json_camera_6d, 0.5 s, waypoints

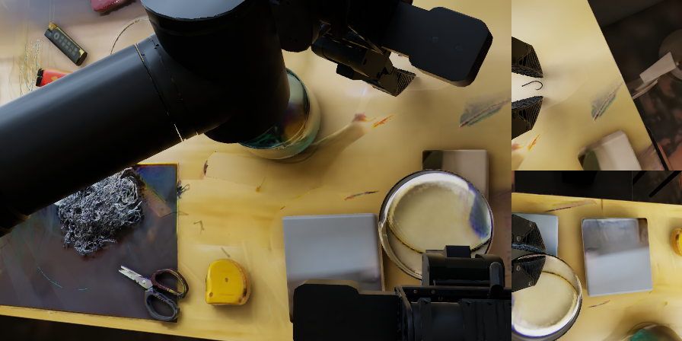R 177 109 643, 13 3 99, 0 -100 3, 4. L 168 -118 702, 53 8 85, -39 91 16, 24. Camera 718, -42 -3 -91
{"right": {"position": [0.177, 0.109, 0.643], "rotation": [-0.991, -0.001, 0.134, 0.005, -1.000, 0.029], "gripper": 0.004}, "left": {"position": [0.168, -0.118, 0.702], "rotation": [0.754, 0.416, -0.509, -0.394, 0.906, 0.156], "gripper": 0.024}}

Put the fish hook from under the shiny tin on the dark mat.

{"right": {"position": [0.177, 0.109, 0.643], "rotation": [-0.991, -0.001, 0.134, 0.005, -1.000, 0.031], "gripper": 0.000}, "left": {"position": [0.167, -0.119, 0.703], "rotation": [0.756, 0.414, -0.508, -0.391, 0.907, 0.156], "gripper": 0.000}}
